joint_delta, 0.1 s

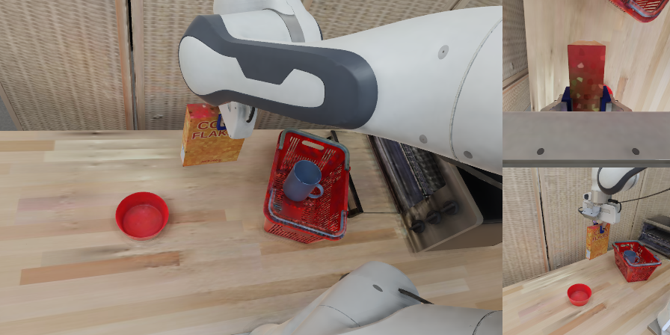R joints 32 -21 -16 -142 -7 122 -32, 411 111 317, 0 0 -100, -99 -15 0, 29. Camera -16 245 806, 51 -29 -81, -17 -96 24

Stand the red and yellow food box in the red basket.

R472458493466479495520497
